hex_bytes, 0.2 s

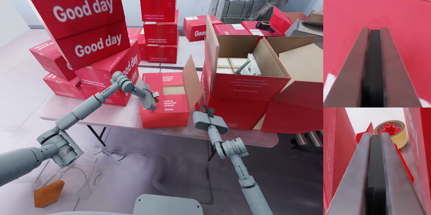R 220 610 496, 4 31 95, 96 25 -12, 0. L -52 643 585, 33 82 47, 32 37 -87, 0. Base. Head 6 50. Camera 861, -2 77 64, 100 3 0

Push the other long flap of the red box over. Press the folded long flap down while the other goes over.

7B280482F7F87DE807FFF8037F781480B8087FEFFF800800800800800
